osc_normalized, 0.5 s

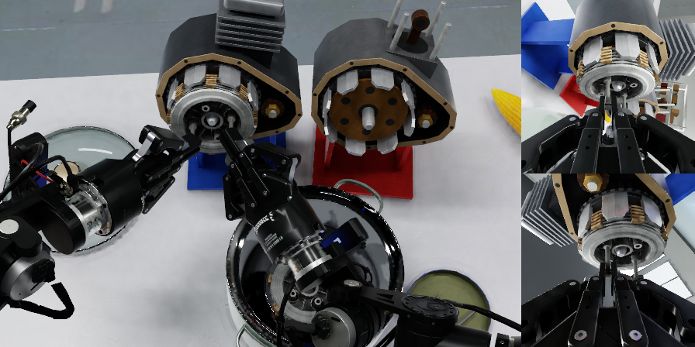R 482 114 253, 84 54 9, -27 57 -78, 9. L 476 168 244, 72 -56 -41, 31 -27 91, 10. Camera 96 67 902, 46 1 -89, 3 -100 0

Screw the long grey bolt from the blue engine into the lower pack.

[-0.013, -0.004, 0.009, -0.499, -0.012, 0.162, 1.00, -0.017, 0.003, 0.000, -0.490, -0.015, 0.160, 1.00]
